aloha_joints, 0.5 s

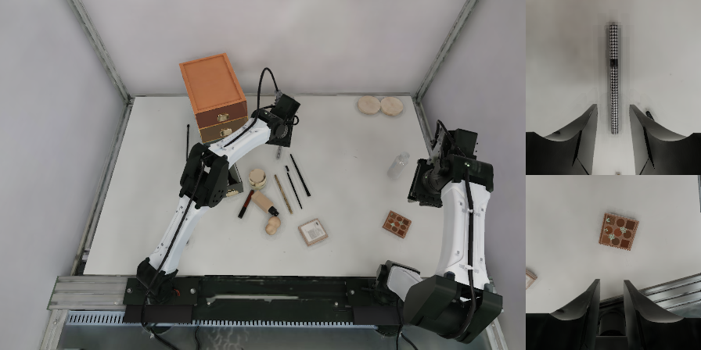R joints -19 63 64 -67 0 0, 202 -374 196, 40 -14 -91, -33 -94 0, 23. L joints -37 146 129 -39 -14 -21, 496 -29 48, 58 -13 -80, -20 -98 2, 32. Camera -171 12 940, 51 2 -86, 1 -100 -1
[-0.649, 2.550, 2.256, -0.688, -0.252, -0.372, 0.37, -0.330, 1.094, 1.126, -1.165, -0.001, 0.003, 0.27]

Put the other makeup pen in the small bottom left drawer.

[-0.651, 2.620, 2.268, -0.682, -0.252, -0.374, 0.37, -0.330, 1.094, 1.126, -1.165, -0.001, 0.003, 0.27]
